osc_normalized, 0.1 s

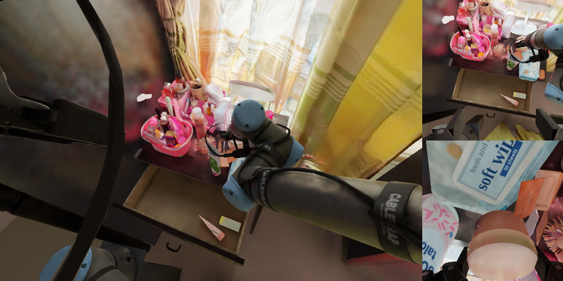R 508 45 85, 42 11 -90, -28 96 -1, 78. L 174 211 512, 42 -1 -91, -2 -100 0, 88. Camera 57 11 696, 56 18 -81, 18 -98 -10

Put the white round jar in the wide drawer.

[0.002, 0.002, 0.034, 0.000, 0.000, 0.000, 0.12, 0.000, 0.000, 0.000, 0.000, 0.000, 0.000, -1.00]
